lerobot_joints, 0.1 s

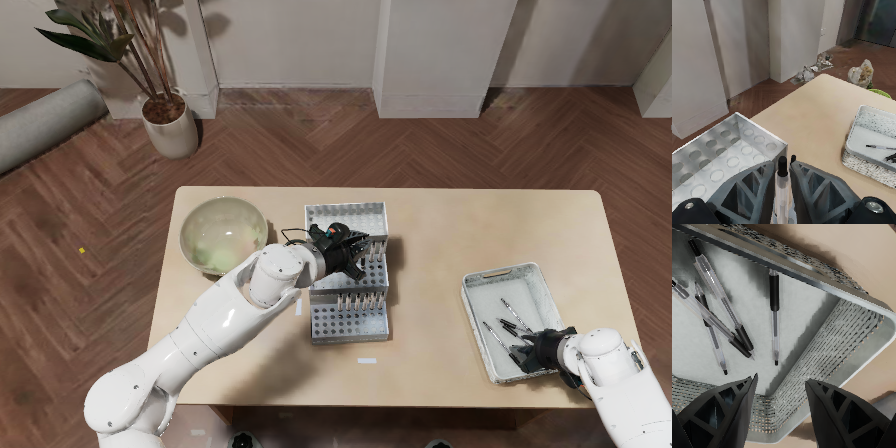R joints -6 -12 -14 -83 -121 -32 -37, 473 -384 106, 38 31 -87, -60 80 2, 35. L joints 19 -56 -21 -85 -76 37 1, 609 -24 293, 59 -64 -49, -72 -69 3, 9. Camera 68 8 1300, 50 2 -87, 6 -100 0
{"right_j1.pos": -5.8, "right_j2.pos": -11.7, "right_j3.pos": -13.8, "right_j4.pos": -83.2, "right_j5.pos": -121.3, "right_j6.pos": -32.3, "right_j7.pos": -37.0, "right_grip.pos": 41, "left_j1.pos": 18.8, "left_j2.pos": -55.9, "left_j3.pos": -21.0, "left_j4.pos": -84.8, "left_j5.pos": -75.7, "left_j6.pos": 36.6, "left_j7.pos": 0.9, "left_grip.pos": 11}

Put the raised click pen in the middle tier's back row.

{"right_j1.pos": -5.9, "right_j2.pos": -16.5, "right_j3.pos": -11.0, "right_j4.pos": -80.1, "right_j5.pos": -126.9, "right_j6.pos": -40.7, "right_j7.pos": -40.7, "right_grip.pos": 82, "left_j1.pos": 18.8, "left_j2.pos": -55.5, "left_j3.pos": -20.9, "left_j4.pos": -84.8, "left_j5.pos": -75.1, "left_j6.pos": 36.3, "left_j7.pos": 1.6, "left_grip.pos": 0}
